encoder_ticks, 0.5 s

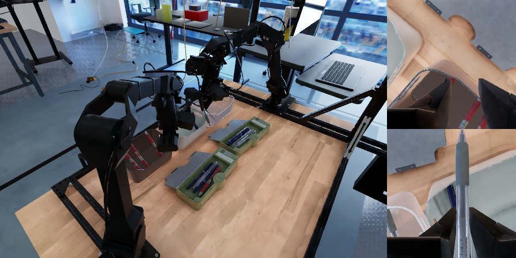R joints -23 112 97 -62 -1 -93, 170 -72 139, 5 20 -98, 35 91 20, 10. L joints 26 97 77 -62 1 74, 139 154 134, 4 -12 -99, -65 75 -12, 22. Camera -258 517 629, 49 -59 -64, -77 -63 0
1783,3327,3150,1337,2031,988,10,2342,3152,2923,1341,2061,2892,22

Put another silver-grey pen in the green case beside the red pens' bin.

1862,3376,3195,1381,2022,1244,0,2419,3233,2975,1350,2042,3219,23
